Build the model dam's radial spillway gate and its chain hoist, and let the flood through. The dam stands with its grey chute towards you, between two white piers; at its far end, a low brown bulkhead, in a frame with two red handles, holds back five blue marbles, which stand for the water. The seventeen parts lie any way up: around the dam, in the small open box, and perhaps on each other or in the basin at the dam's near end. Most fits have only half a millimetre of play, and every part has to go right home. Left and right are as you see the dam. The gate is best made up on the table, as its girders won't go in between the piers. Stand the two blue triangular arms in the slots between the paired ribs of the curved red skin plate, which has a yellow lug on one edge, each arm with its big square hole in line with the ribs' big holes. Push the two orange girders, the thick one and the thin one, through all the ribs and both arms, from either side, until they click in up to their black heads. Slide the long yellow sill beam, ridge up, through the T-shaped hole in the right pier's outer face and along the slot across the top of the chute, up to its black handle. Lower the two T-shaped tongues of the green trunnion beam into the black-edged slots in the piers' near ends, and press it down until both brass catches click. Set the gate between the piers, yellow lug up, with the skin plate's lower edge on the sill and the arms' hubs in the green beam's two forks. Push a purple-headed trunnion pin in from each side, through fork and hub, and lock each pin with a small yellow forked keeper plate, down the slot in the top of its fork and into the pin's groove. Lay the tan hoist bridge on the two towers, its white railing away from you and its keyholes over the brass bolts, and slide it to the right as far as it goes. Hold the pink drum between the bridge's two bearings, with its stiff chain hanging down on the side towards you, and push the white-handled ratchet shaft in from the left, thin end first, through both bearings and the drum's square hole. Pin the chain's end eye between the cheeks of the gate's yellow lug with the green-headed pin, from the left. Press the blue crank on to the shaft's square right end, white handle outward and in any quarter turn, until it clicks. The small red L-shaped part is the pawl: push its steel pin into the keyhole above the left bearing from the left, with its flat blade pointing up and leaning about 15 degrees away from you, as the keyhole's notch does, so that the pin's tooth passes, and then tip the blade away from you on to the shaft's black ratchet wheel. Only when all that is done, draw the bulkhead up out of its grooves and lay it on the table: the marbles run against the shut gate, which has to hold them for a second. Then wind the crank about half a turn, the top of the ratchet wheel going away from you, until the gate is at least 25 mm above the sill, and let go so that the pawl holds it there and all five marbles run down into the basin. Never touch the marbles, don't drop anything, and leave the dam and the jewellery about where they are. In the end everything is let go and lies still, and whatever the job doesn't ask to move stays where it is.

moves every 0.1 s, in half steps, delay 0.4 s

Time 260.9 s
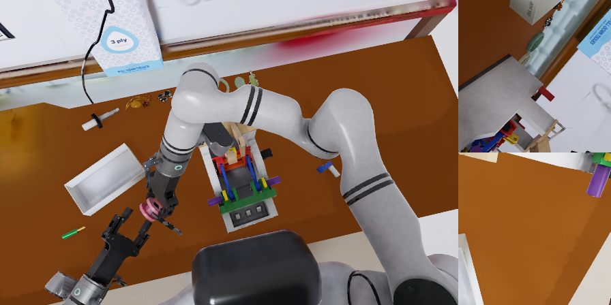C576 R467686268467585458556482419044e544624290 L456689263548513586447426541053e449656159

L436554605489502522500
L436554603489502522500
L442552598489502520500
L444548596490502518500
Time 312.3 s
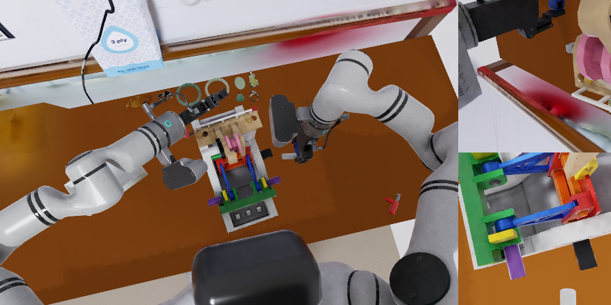C576 R547706304494599490483509598043e596636286 L502673326559550564438578496018e409632244

R478476505505416505490
R478474505503416505490
R477474503503414505490
R477474503503414505490
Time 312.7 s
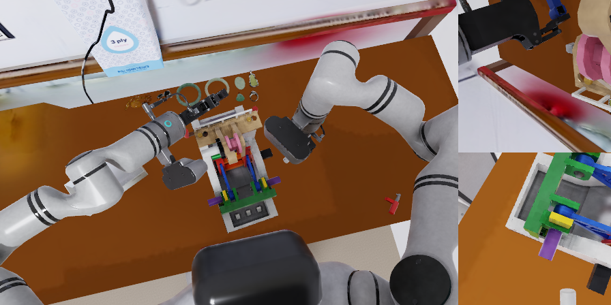C576 R543702305497599490427504568043e591632290 L502673326559550564438578496018e409632244

R479474503503416505490
R478474505503416503490
R478474505503416503490
R477474503503416505490
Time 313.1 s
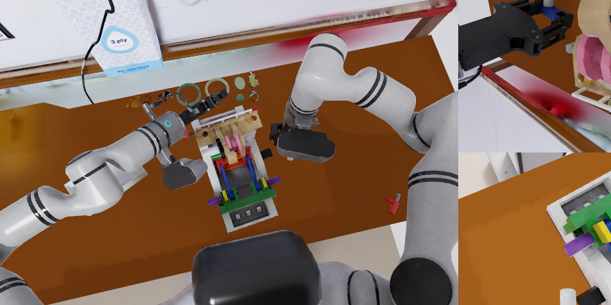C576 R539697306499600491400499508043e586628292 L502673326559550564438578496018e409632244

R477474503503416505490
R478474505503416503490
R476472505503416503490
R477474503503418503490
